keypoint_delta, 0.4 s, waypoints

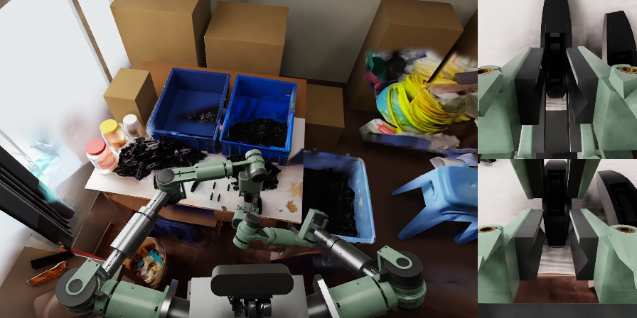R 58 1168 535, 11 70 70, 99 0 -15, 18. L 62 1152 569, 0 100 -1, 99 0 -14, 15. Camera 1188, 1 83 56, 100 -1 0

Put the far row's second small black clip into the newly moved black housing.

R500500500505500499495500501 L500483500515501498483500503
